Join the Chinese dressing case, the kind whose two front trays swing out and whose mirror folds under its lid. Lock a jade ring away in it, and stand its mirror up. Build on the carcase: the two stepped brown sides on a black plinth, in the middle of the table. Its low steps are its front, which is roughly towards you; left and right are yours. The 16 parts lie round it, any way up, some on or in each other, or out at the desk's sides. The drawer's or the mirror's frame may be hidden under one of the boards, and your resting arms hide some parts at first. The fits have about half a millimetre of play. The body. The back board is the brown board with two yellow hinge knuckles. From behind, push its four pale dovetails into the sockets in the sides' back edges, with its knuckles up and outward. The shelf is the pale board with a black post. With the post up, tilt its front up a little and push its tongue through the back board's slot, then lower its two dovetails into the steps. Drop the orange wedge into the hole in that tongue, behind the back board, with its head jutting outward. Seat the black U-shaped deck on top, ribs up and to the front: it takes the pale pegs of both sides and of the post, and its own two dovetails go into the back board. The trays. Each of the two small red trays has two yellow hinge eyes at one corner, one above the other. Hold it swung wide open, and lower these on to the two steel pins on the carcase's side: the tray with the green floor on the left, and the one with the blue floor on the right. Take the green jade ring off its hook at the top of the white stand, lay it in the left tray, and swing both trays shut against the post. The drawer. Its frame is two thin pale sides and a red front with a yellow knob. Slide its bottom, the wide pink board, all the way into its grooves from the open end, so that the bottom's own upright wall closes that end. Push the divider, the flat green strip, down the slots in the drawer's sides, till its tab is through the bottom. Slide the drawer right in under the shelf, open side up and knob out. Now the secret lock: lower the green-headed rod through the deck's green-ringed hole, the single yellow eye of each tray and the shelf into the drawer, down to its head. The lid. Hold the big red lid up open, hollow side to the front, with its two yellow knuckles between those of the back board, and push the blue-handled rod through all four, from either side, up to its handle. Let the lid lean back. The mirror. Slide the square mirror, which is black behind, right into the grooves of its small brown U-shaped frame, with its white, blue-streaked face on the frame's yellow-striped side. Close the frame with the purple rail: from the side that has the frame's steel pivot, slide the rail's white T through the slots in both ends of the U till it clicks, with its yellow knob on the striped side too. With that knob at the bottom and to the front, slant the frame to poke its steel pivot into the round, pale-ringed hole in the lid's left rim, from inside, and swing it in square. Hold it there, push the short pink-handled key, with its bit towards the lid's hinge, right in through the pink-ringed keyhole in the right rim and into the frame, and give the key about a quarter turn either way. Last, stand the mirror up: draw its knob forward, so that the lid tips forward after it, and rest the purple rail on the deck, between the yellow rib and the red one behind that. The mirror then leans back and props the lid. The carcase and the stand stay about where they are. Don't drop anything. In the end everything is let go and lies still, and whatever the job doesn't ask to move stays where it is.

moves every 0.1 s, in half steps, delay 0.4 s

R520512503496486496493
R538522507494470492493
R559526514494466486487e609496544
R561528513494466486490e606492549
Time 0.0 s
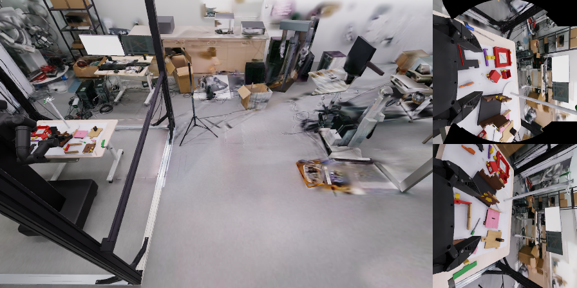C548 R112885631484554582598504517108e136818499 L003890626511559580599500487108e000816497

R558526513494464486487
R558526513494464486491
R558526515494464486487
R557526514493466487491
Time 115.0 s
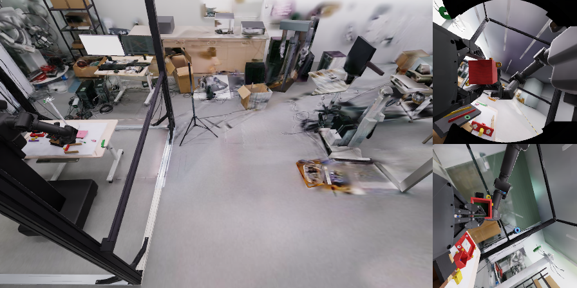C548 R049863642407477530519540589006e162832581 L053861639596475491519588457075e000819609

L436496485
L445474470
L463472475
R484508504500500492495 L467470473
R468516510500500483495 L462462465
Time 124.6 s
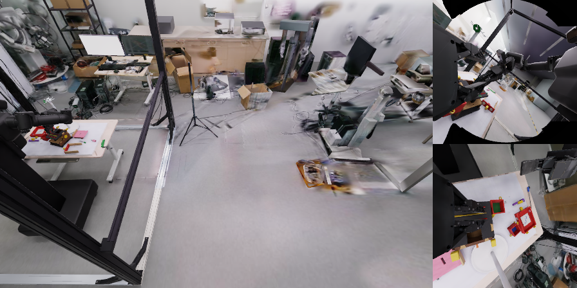C548 R058889649452585522541500591020e161809610 L025862638600499509507577436064e000806597

R575490484503496506500 L493536524483492517494
R573494480501496507500 L493534524484494516495
R575494479501494507500 L494538525484494516500
R548498486 L497522514490496510500
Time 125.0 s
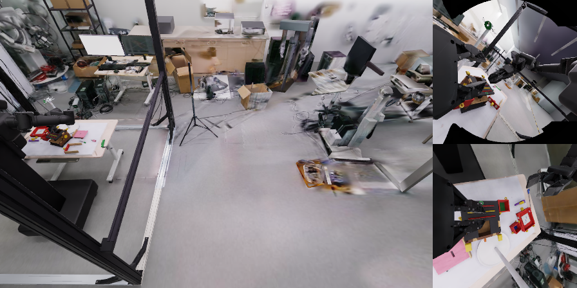C548 R070886647447582522538500592020e174803600 L024868644598510516504570429059e000804599

R547500487500498503500 L496524513490496510495
R554494483501494507500 L494528523486492514495
R578498481501496507500 L494534525483492517500
R549500487 L499518513490496510500
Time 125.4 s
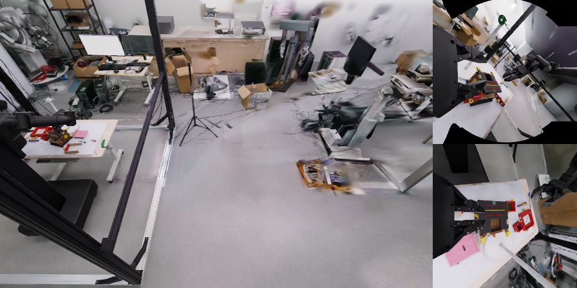C548 R082885645444580521536500593020e183796589 L023874648596520518501564423056e000802601

R551502489500498503500 L497520514490496510495
R557494483503494506500 L497528523487494513495
R582500483503496506500 L496534527484492516500
R549502487 L500520514490496510500
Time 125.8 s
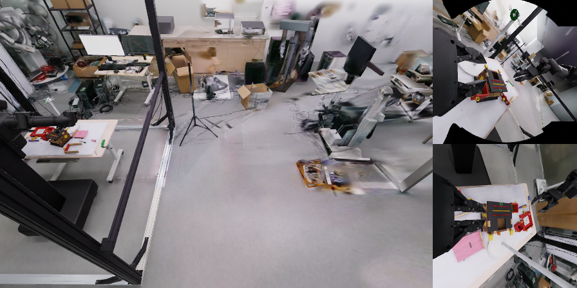C548 R093884642439577520533501595020e188790580 L021879653593530521500557418051e000799602

R551504489500498503500 L499518513490496510495e499496499
R557494483501494507500 L496528521486494514500e499496501
R581498484501496504500 L493528530484490513500
R551502489 L499516518492494509500
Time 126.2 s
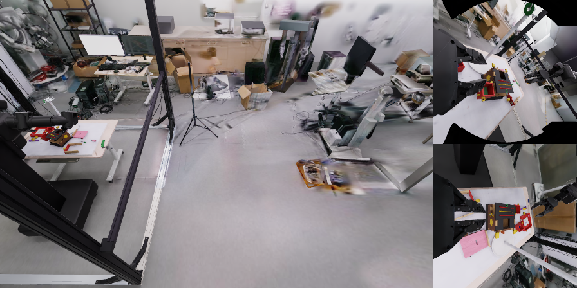C548 R104883640435574520529500596020e191784572 L020884657589540522500549413047e000797603

R521504496 L500526520487494513495
L494542534479490518500
L494546542477488523492
L493546541476488524494
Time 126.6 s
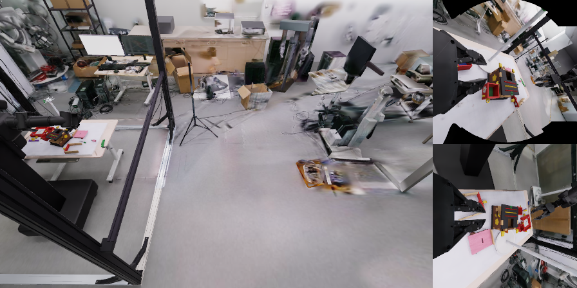C548 R114881637432571518525500597020e192781568 L019890662583551523501540408042e000795604

L494544540476488524492
L493546541476488524494
L499526524486494514500
L497522523489496511494
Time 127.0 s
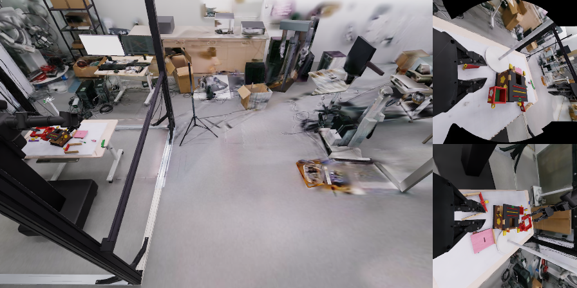C548 R114881637431571518525500597020e192780567 L016898669573565521505526403036e000793608

L492530525486492514495e524512518
L497530528486492514500e528514520
L501518516492496509500
L500516514494498506495
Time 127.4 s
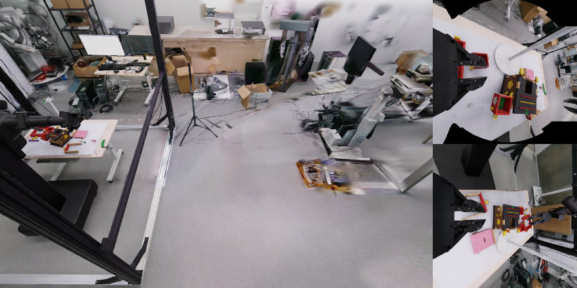C548 R114881637431571518525500597020e192780567 L015905675563576516509513401029e000792614

L497518511493496507500
L499518513493496507500
L501514510493496507500
L499514510493496507500
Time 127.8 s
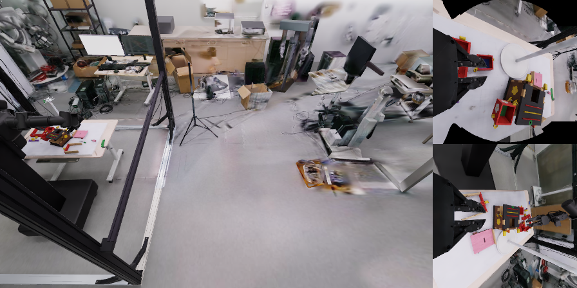C548 R114881637431571518525500597020e192780567 L014910680556582512512506401024e000794617

L500512508494498506500
L500512511494498506500
L499512507496498504500
L501506504
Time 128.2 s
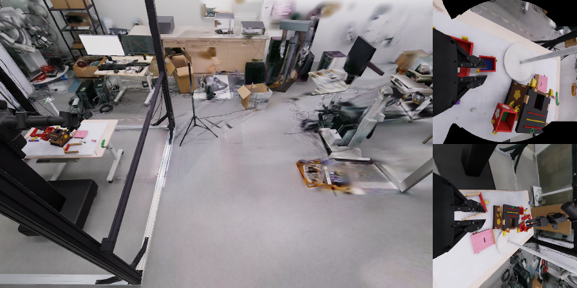C548 R114881637431571518525500597020e192780567 L013912682552585509515502401022e000795619

L501504499
hold
hold
L513516499
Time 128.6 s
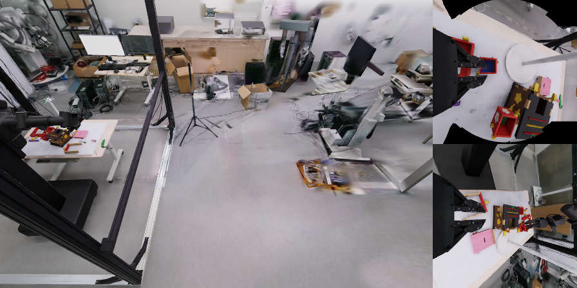C548 R114881637431571518525500597020e192780567 L013913683550586508516500401022e000796620

L521526499499502501500
L524528496
L517522497
L513518499500502500500
L511516500
